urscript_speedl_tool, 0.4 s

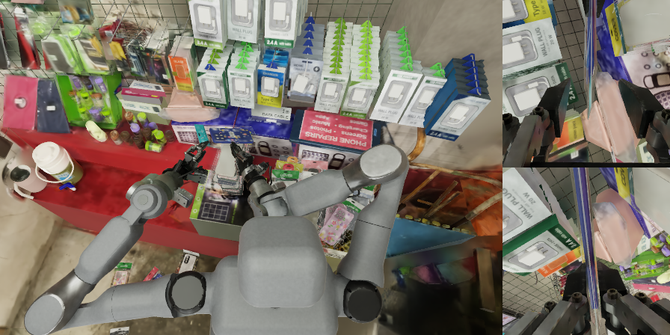R -84 926 602, -47 6 88, -34 91 -25, 12. L -173 884 563, 41 38 83, -33 91 -25, 46. Camera 1512, -1 88 48, 100 2 0

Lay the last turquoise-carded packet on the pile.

speedl(in_tool([-0.004, -0.007, -0.005, -0.01, 0.00, 0.07]), a=5) # right
rq_move(255) # right
speedl(in_tool([-0.029, 0.039, -0.138, -0.13, 0.34, -0.01]), a=5) # left
rq_move(121) # left
